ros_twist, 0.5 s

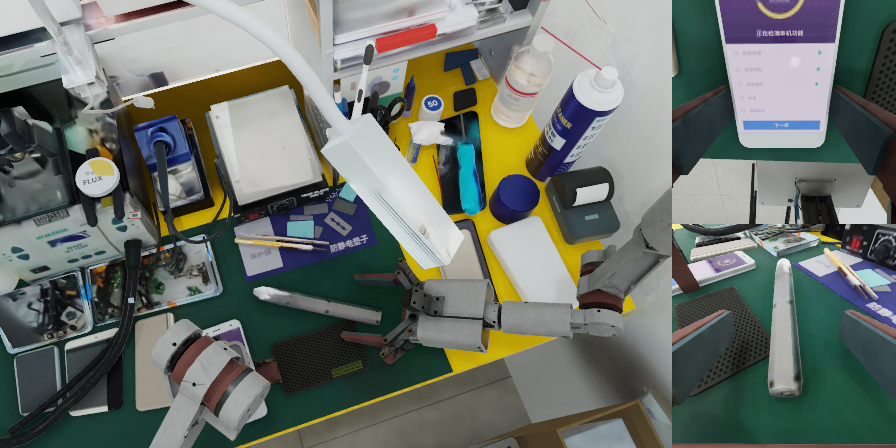R 467 -13 28, 43 79 -44, 86 -51 -6, 76. L 405 170 10, -1 1 -100, 4 -100 -1, 67. Camera 277 70 808, 37 -12 -92, -31 -95 0

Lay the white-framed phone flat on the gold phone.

right_twist: {linear: {x: -0.012, y: -0.004, z: 0.064}, angular: {x: -0.05, y: -0.01, z: 0.02}}
right_gripper: {position: 0.078}
left_twist: {linear: {x: -0.010, y: -0.018, z: 0.097}, angular: {x: 0.00, y: -0.01, z: -0.13}}
left_gripper: {position: 0.056}
